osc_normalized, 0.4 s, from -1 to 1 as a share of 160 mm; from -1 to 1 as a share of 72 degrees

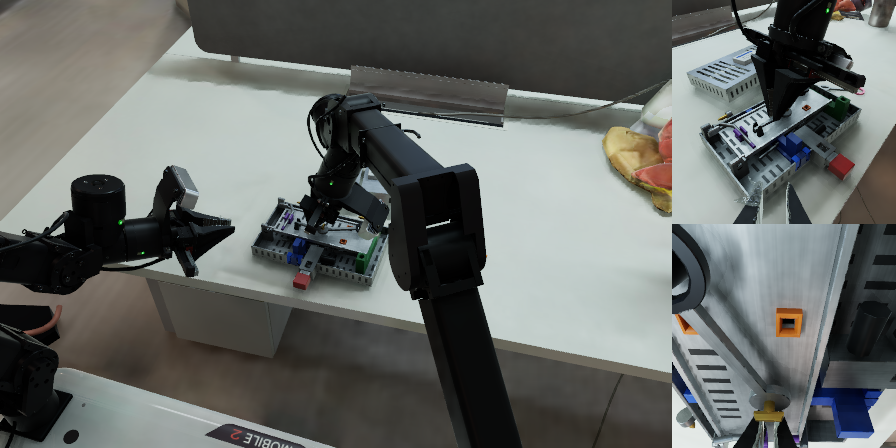R 404 50 50, 2 33 -94, -100 4 0, 6. L 294 151 111, 69 -68 -26, -70 -71 0, 13. Camera -213 -181 690, 68 21 -70, 30 -95 0

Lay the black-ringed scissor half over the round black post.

[0.002, 0.002, -0.060, 0.000, 0.000, 0.000, 1.00, 0.000, 0.000, 0.000, 0.000, 0.000, 0.000, 0.71]
